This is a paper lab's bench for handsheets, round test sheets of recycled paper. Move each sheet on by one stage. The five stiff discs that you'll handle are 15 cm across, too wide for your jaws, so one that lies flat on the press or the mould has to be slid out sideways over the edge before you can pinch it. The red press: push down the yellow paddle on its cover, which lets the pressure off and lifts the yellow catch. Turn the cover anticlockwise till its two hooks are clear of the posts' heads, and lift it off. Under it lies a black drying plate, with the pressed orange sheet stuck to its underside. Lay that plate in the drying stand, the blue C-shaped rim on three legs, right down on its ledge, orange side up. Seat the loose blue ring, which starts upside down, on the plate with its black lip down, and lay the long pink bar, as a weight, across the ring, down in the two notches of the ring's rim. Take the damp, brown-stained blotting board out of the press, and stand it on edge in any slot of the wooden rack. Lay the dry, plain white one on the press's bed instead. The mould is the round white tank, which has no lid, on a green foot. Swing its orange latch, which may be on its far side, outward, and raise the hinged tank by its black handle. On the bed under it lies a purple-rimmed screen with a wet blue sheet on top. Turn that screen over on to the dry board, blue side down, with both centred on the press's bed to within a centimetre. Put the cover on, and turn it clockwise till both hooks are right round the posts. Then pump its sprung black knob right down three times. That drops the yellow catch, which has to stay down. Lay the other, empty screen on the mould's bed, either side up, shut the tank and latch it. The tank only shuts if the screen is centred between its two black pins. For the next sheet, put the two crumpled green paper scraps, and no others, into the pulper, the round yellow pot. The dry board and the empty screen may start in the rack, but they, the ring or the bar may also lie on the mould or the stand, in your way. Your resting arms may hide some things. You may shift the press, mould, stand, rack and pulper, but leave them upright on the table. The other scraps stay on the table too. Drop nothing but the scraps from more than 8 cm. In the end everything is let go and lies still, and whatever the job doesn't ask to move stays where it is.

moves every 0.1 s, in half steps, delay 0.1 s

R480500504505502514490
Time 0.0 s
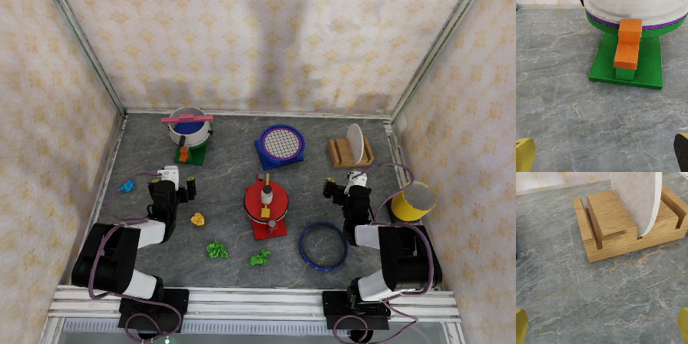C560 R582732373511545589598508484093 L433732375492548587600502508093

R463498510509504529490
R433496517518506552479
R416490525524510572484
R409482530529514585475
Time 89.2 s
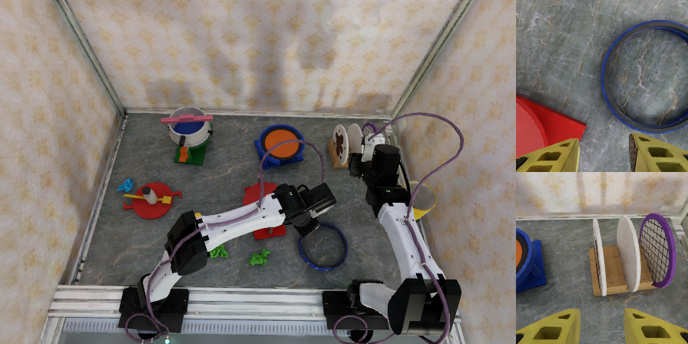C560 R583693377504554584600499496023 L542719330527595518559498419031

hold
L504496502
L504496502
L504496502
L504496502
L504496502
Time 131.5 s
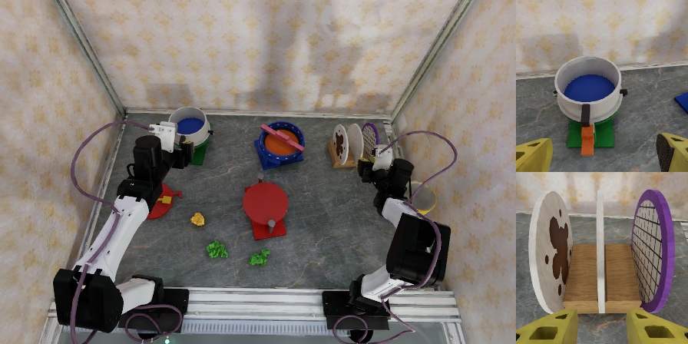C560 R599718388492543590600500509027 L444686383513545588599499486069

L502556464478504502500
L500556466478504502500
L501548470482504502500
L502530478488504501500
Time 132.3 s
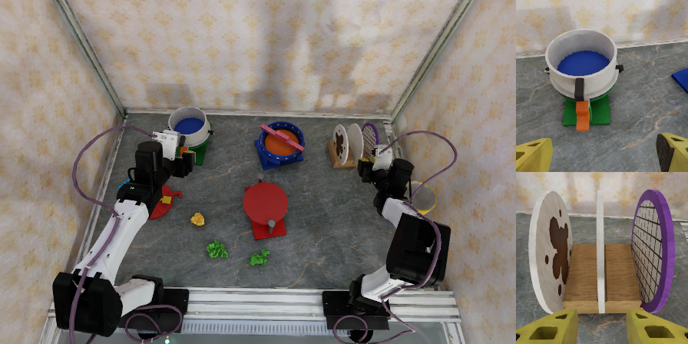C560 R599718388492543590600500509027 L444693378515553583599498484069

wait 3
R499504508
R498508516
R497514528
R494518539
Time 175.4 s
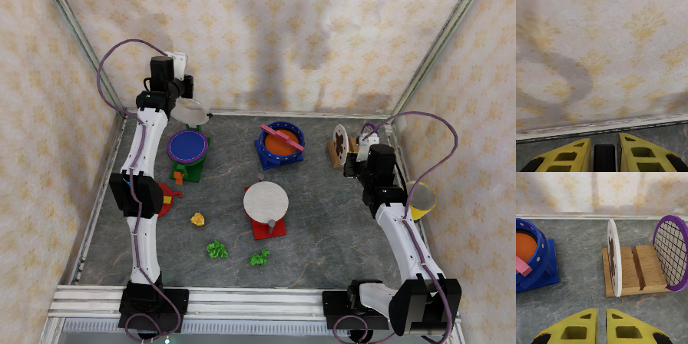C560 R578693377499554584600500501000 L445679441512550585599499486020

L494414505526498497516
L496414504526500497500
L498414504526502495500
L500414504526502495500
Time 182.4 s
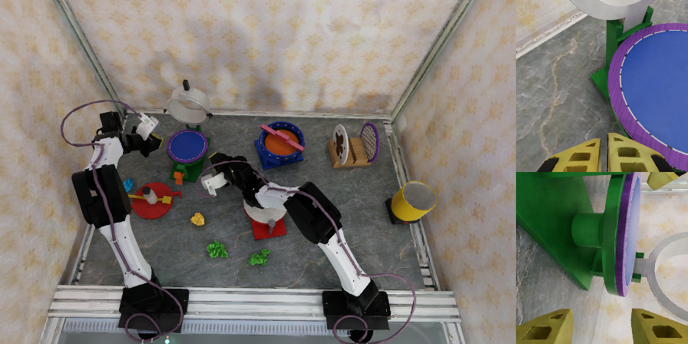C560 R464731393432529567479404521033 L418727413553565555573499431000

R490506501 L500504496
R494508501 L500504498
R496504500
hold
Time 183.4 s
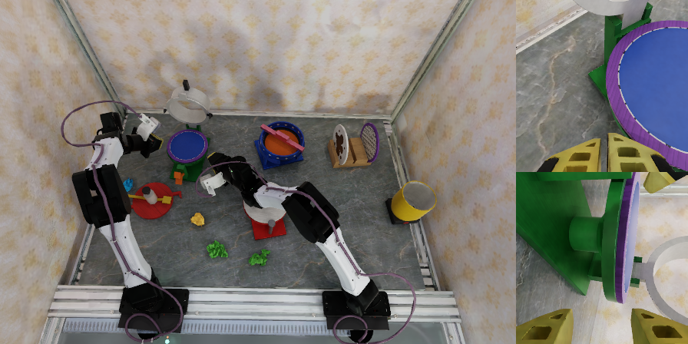C560 R462732394431528567480404519033 L418728413553565554573498431000

R487498513 L516498502
R487504513 L522498502500504502500
R493514507496500496500 L522498502500504500500
R498522500493500495500 L522498502500504502500
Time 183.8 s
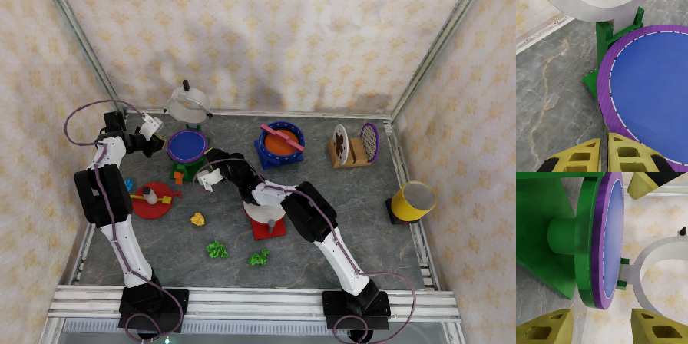C560 R460728397430523567483403516033 L421728413554565553571498430000

R504528496491500493500 L522498502500504502500
R504526496491500493500 L526498501500506502500
R504524496491500493500 L530498501500506502500
R504522496493500495500 L530498501500506502500
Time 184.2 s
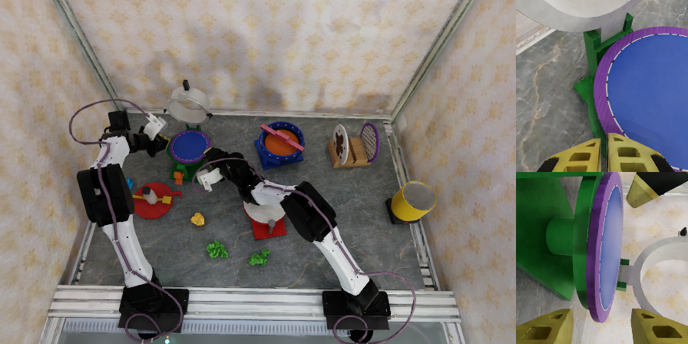C560 R460729397430524567482403516033 L425728413556565551569498428000

R502518496493500495500 L528498501500506502500
R502512498 L526498501
R502510498 L524498502500504502500
L520498500500504502500
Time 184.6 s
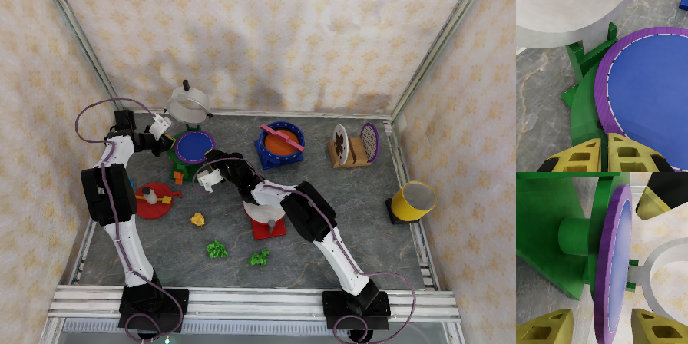C560 R460731396431528567480404519033 L430728413557565549567498425000

L512498501
L506498501
hold
hold
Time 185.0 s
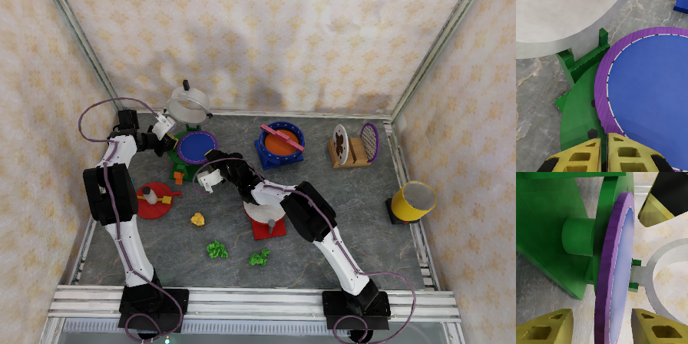C560 R460731396431528567479404519033 L432728413558565548565498424000

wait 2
R498492502505500506500
R498486504507500507500
R501478506511500513500
R501468510516500518500 L496498502
R503464510518502520500 L496496502
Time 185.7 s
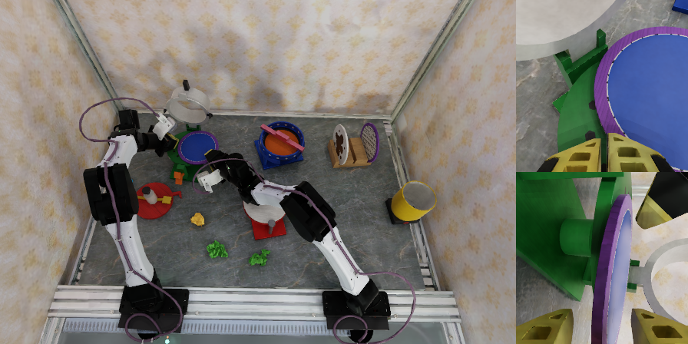C560 R460730397430526567481403517033 L432728413558565548565498424000

R503470508516502518500 L496496502
R504480504512502515500 L496496502
R506486503507502511500 L496496502
R508488501505502508500 L498496502
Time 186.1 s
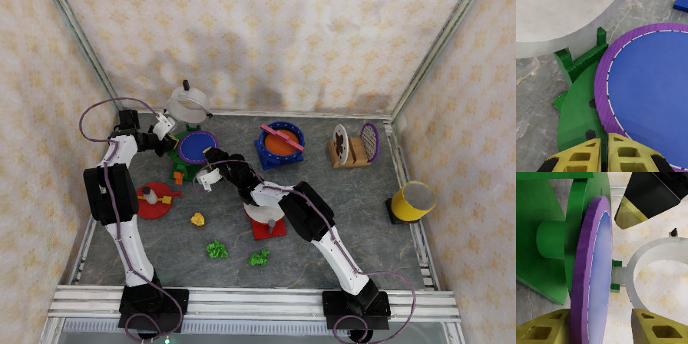C560 R459727398429518568487402512033 L432728413558566548565498424000

R508490499505500506500 L498494502
R508492499505500506467 L498494502
R508492499505500506467 L498494502
R506494501502502504487 L498494502
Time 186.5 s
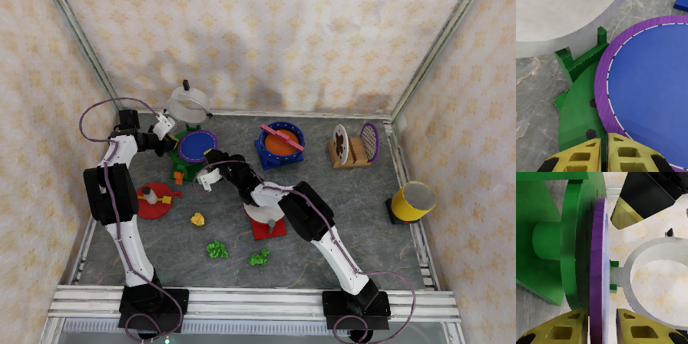C560 R458726397428515568489401510010 L432728413557566548566498425000

R506502501500502502495
R506498501500502502495
R506498501500502500495
R504498504
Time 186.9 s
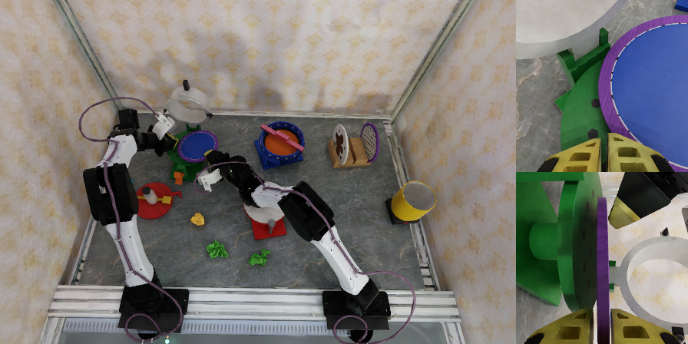C560 R459726397428514568490401509006 L432728413557566548566498425000

R502498504
R502498504
R502498504
R502498504
R502498504
R502498504
R502498504
R502498504
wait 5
R502490500
R504482500
R519470492
R535456484
R553446472
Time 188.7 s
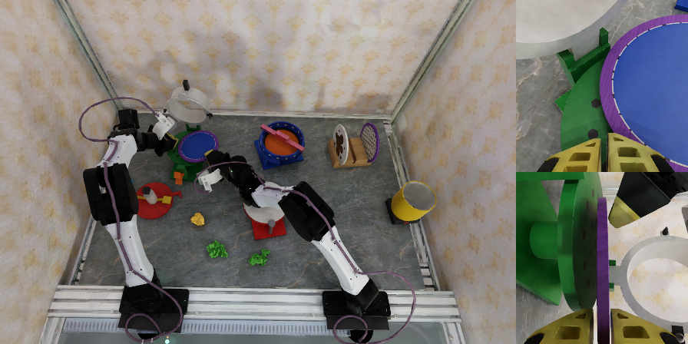C560 R460726397428515568490401510006 L432728413557566548566498425000

R561436466
R565418451501498508495
R566400439499496514495
R568380423495494525495
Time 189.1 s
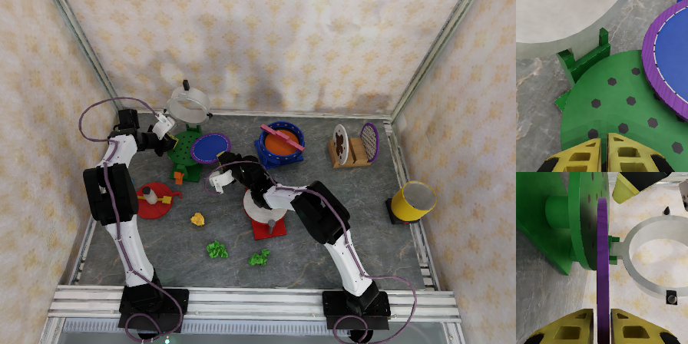C560 R472723392431521570486402516006 L432728413557566548566498425000

R568364415491494533495
R573368408480494542495
R577380406471494547495
R581402405455494555495
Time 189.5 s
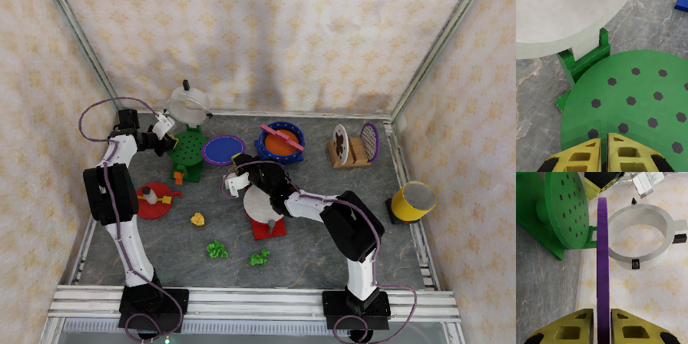C560 R486708381430519569497403524006 L432728413557566548566498425000

R583420407444494558495
R577440408434492563495
R573452410428492564495
R565464413426492564495
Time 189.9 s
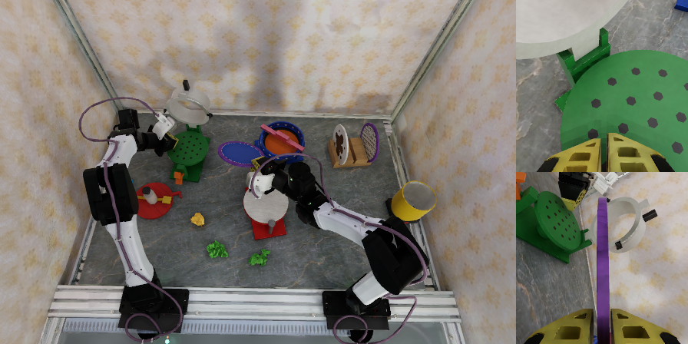C560 R502696369427518566523415548006 L432728413557566548566498425000

R560472415424490562495
R554478420422490562495
R552482422420490563495
R548488423420490561495
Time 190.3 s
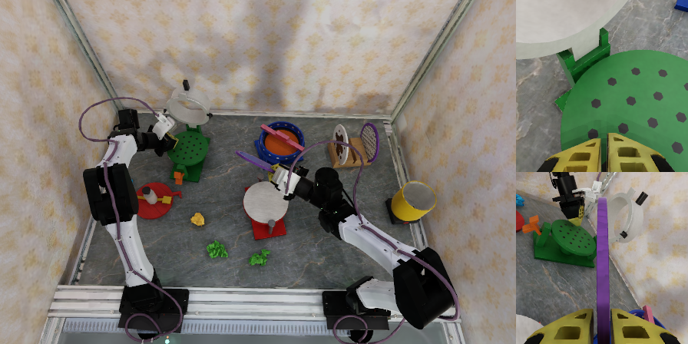C560 R515690360423518561545448572006 L432728413557566548566498425000

R544492423420488561495
R541496427420488559495
R539500430417488557495
R537504430417488557495
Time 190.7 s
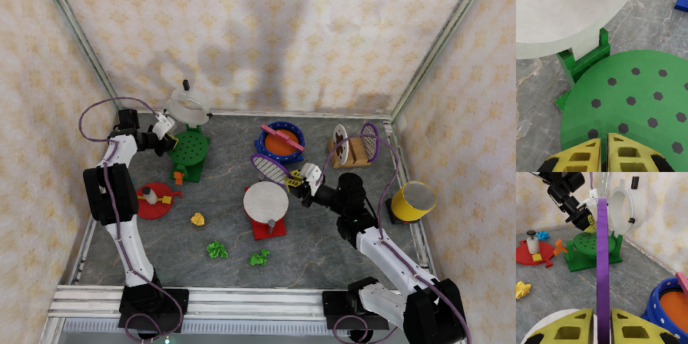C560 R525688352419518557556493582006 L432728413557566548566498425000

R535506430417486555495
R531510434417486555495
R528512439417484555495
R526518441417484553495
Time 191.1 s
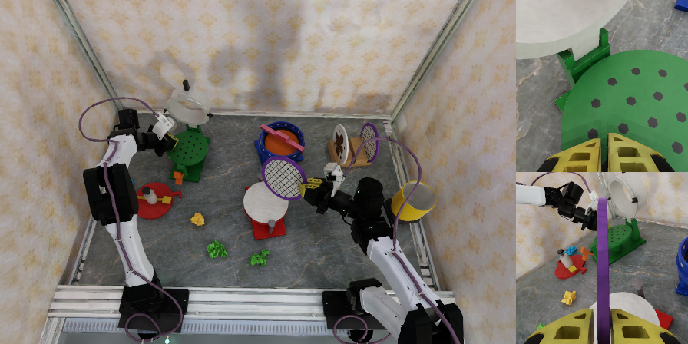C560 R535689347416517552554540574006 L432728413557566548566498425000

R524520443417484553495
R521524450417482551495
R518528456419482551495
R511544473417480551495
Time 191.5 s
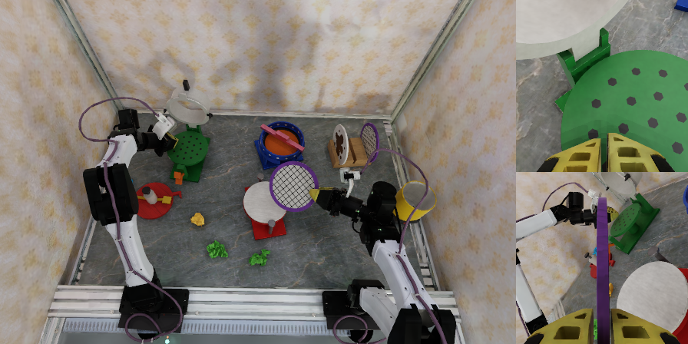C560 R542692343413515546539578549006 L432728413557566548566498425000

R507564489415482549495
R499546490441482536495
R492514485474484523495
R488486479499486512495
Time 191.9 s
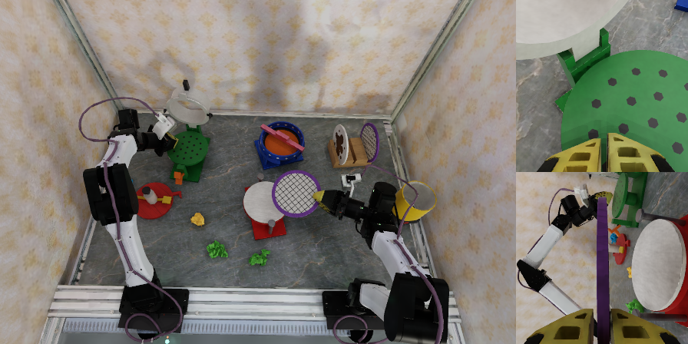C560 R546701345409514539519598511006 L432728413557566548566498425000

R488486479507486507495
R488494481507488505495
R490496481506488503495
R490498485506492501495
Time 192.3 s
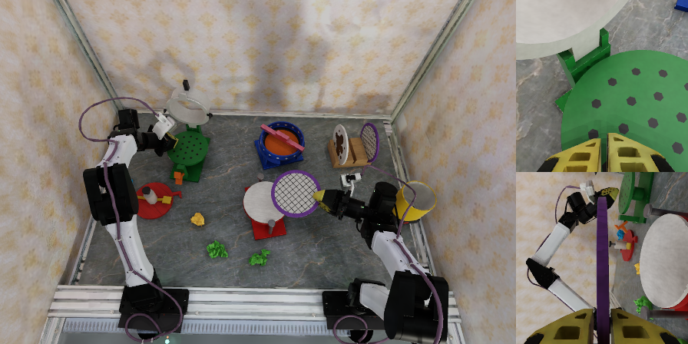C560 R545700344408510537515598511006 L432728413557566548566498425000

R493498491504494502495
R495500494
R498500496
hold
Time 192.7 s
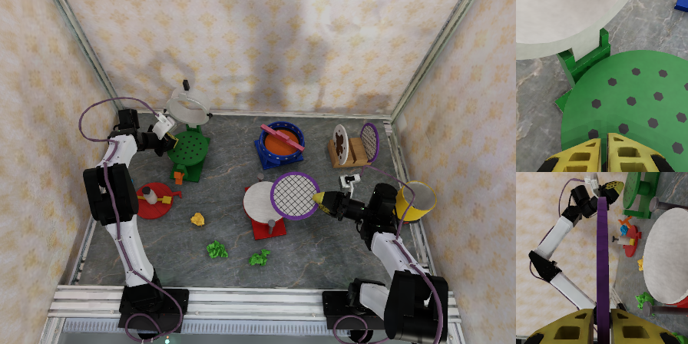C560 R545699342406509534514598513006 L432728413557566548566498425000

hold
hold
R493538529484500506495
R486574558469498513495
R470592557469498513495
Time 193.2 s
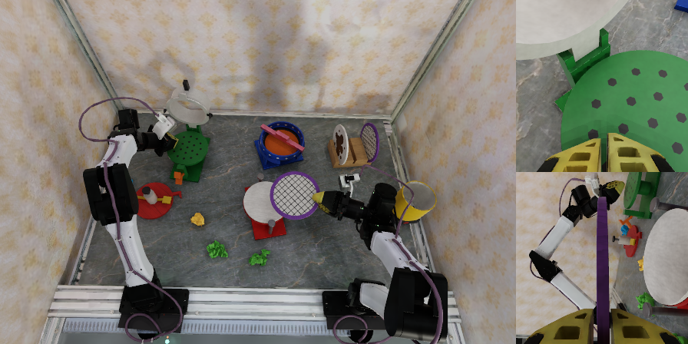C560 R544702344406508533512599511006 L432728413557566548566498425000

R458582545479502510495
R458532524504504504495
R466508524516508500495
R486498524514512501495
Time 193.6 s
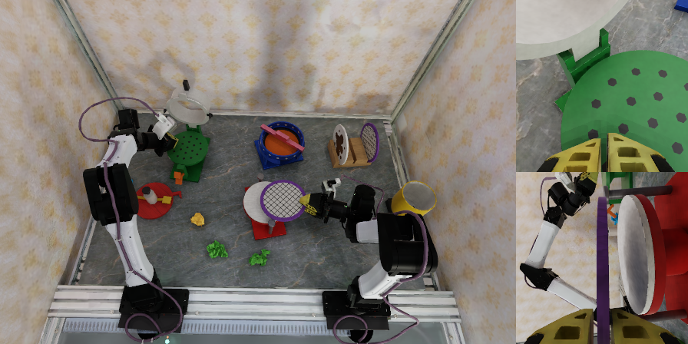C560 R537717348404508526507600493006 L432728413557566548566498425000

R496496523510512499495
R502498522506512499495
R504500518504512498495
R504502518502510498495 L488492499500498500500
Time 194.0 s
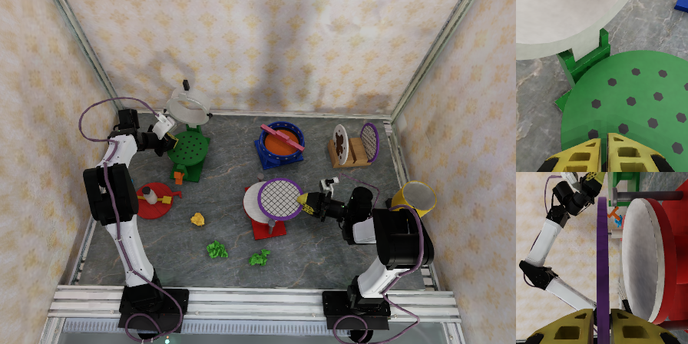C560 R536716348404506528506600498006 L432728413557566548566498425000

R502506516500510498495 L476486498500496500500
R501504514500508498495 L452452487
R501504510 L433420475
R501504506 L474424442500512500500
